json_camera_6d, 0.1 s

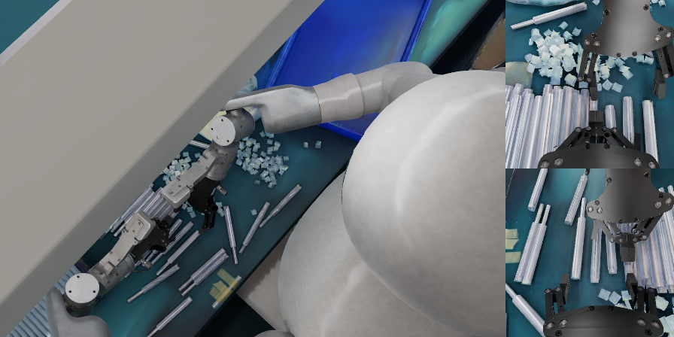R -140 111 1023, -40 76 51, -77 -58 27, 69. L -195 121 1026, 50 -47 72, 77 63 -13, 0. Camera 1050, 0 -21 -98
{"right": {"position": [-0.140, 0.111, 1.023], "rotation": [-0.498, 0.282, -0.820, -0.767, -0.585, 0.265], "gripper": 0.069}, "left": {"position": [-0.195, 0.121, 1.026], "rotation": [0.391, -0.621, -0.679, 0.770, 0.625, -0.129], "gripper": 0.000}}

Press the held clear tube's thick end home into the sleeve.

{"right": {"position": [-0.146, 0.118, 1.021], "rotation": [-0.499, 0.284, -0.819, -0.766, -0.585, 0.264], "gripper": 0.069}, "left": {"position": [-0.196, 0.121, 1.028], "rotation": [0.394, -0.627, -0.673, 0.772, 0.623, -0.129], "gripper": 0.000}}
